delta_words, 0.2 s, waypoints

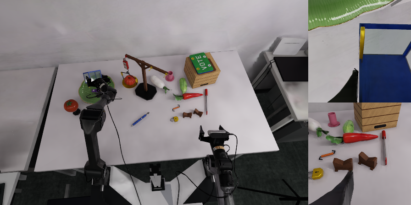R 284 902 341, -2 36 93, 100 3 1, 99. L -413 896 695, -64 21 74, -74 -41 -53, 82. Camera 1034, -2 87 49, 100 3 0

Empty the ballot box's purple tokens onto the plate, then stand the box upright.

R right 0 tipaway 0 L right 9 up 1 away 8 tipnear 11 cw 3 tipleft 12 close 10
